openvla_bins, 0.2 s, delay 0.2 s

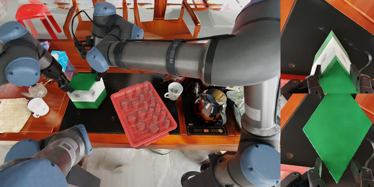R -212 -84 758, -30 69 66, -53 -70 49, 49. L -321 -32 723, 16 48 86, -53 -70 48, 49. Camera 753, -1 -57 -82

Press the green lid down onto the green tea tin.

130 127 128 128 128 128 176 127 128 128 128 128 128 174
